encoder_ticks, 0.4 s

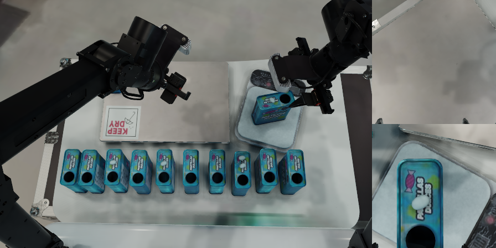R joints 7 111 87 -66 -25 -95, 351 -189 150, -10 42 -90, 98 20 -2, 55. L joints -31 100 73 -34 -1 4, 370 83 172, 38 -26 -89, -56 -83 0, 51. Camera 0 1 872, 36 5 -93, 3 -100 -4
2125,3309,3041,1293,1763,969,55,1697,3181,2883,1660,2041,2092,51

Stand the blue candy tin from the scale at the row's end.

2124,3306,3039,1292,1767,965,55,1860,3141,2809,1696,1971,1955,51
